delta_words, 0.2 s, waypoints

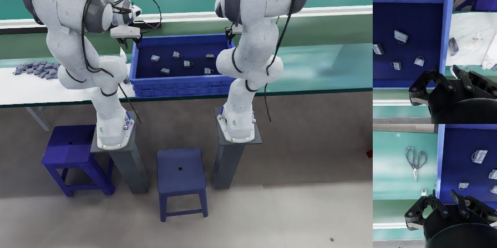R 255 736 1091, -2 98 18, -100 -1 -6, 52. L -299 738 1061, 0 99 14, -100 0 -5, 53. Camera 934, -1 80 59, 100 1 0

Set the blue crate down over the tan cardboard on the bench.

R right 7 near 7 tipnear 1 cw 1 tipright 1 close 1 L left 6 up 2 near 7 tipaway 0 close 1
